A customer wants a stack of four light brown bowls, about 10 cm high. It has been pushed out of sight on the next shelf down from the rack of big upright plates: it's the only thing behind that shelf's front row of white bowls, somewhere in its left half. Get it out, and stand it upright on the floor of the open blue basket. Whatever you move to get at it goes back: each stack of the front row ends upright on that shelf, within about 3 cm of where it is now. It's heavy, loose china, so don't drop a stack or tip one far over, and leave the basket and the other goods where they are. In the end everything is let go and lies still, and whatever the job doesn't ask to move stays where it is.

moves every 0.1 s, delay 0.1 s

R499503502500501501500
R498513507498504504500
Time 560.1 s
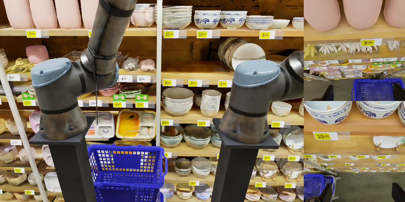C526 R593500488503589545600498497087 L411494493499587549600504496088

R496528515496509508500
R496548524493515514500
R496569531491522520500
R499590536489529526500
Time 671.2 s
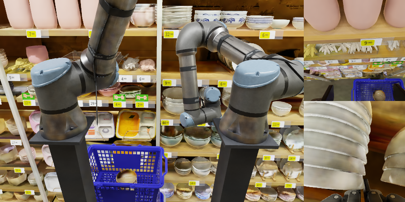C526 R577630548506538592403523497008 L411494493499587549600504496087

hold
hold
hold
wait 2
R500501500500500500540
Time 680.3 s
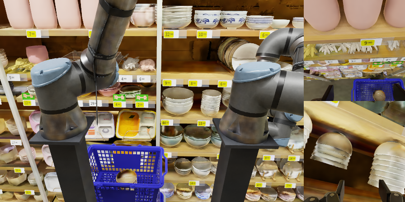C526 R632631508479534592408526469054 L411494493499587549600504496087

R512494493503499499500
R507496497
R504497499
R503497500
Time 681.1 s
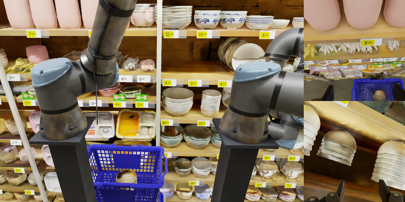C526 R636629505478531592409528469054 L411494493499587549600504496087

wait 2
R500503511
R499507539501498500500
R495510576502496500500
R489510609504495500500
R481507625504494501500
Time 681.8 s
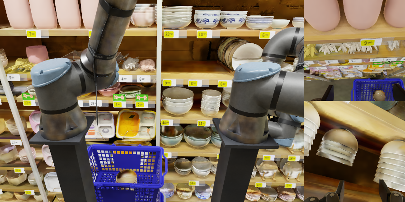C526 R636630513477530593410529468054 L411494493499587549600504496087

R482504601503496501500
R482502582503497501500
R487501551
R491502530
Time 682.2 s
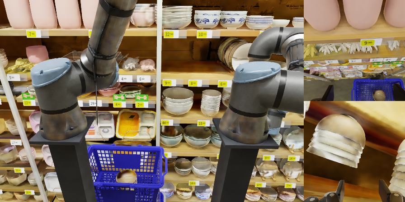C526 R634631539474527593411530466054 L411494493499587549600504496087

R494502515
R497503507
R498503502
R499503500
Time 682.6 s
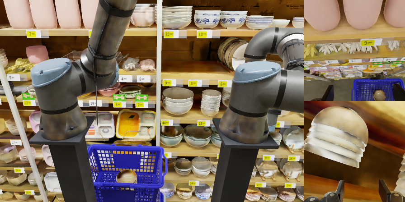C526 R632631545473526593411530466054 L411494493499587549600504496087

R499503499
R499503499
hold
hold
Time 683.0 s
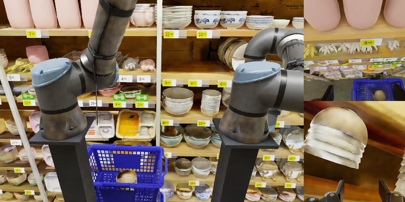C526 R632631545473526593411530466054 L411494493499587549600504496087

hold
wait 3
R499499504
R498500509502500500500
R497500515503500501500
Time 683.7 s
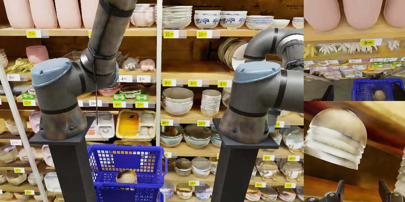C526 R632632545473526593411529466054 L411494493499587549600504496087

R495501519504500501500
R494502521505500501500
R494502522505500501500
R493502523504500500500
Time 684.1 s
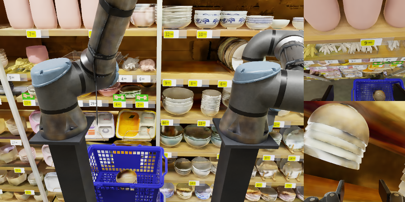C526 R631632549473523593411530466054 L411494493499587549600504496087

R493502524503500500500
R493502524503500500500
R493502524
R495502519
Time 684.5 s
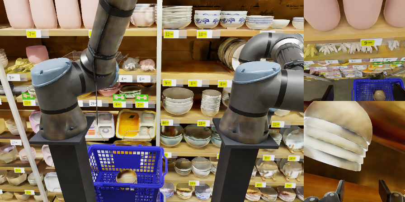C526 R629632555473520594411531467054 L411494493499587549600504496087

R494503518
R494503518
R494504518
R494504518499499500500
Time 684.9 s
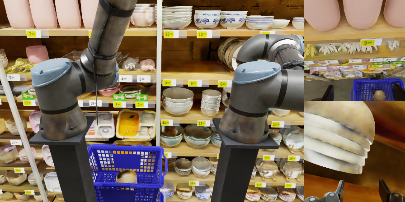C526 R628633559473519594411531468054 L411494493499587549600504496087

R495504517
R496503514
R496503513498500500500
R496503512
